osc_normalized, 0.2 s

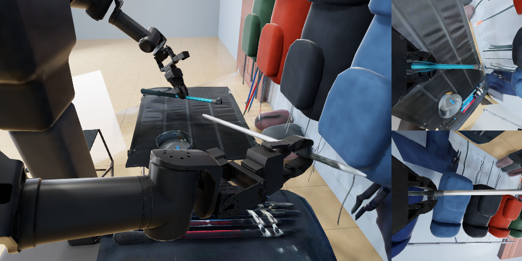R 654 -286 310, 91 41 0, -12 25 96, 29. L 415 429 110, 39 -50 -77, -60 -78 20, 17. Camera 384 -659 627, 7 83 -56, 100 -8 0

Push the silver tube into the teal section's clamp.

[0.000, 0.000, 0.000, 0.000, 0.000, 0.000, 1.00, -0.052, -0.159, 0.003, -0.065, -0.018, -0.204, 1.00]
